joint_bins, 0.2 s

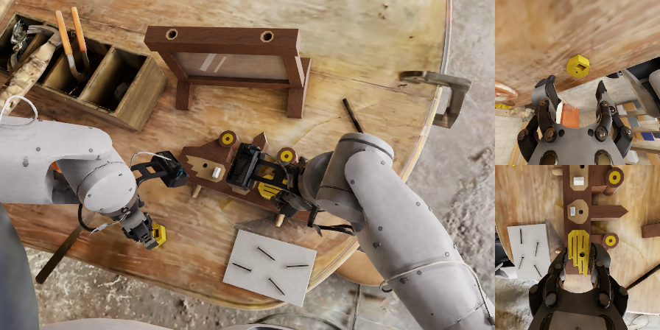R joints -52 -67 41 -94 -48 -36 65, 375 24 61, 6 58 -82, 99 -10 0, 39. L joints -14 -39 43 -117 -7 27 -59, 248 259 62, -17 12 -98, -56 -83 0, 71. Camera 179 -161 851, 26 30 -92, 27 -94 -23

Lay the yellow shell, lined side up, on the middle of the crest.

130 129 125 128 129 130 126 0 130 130 126 127 130 127 127 152
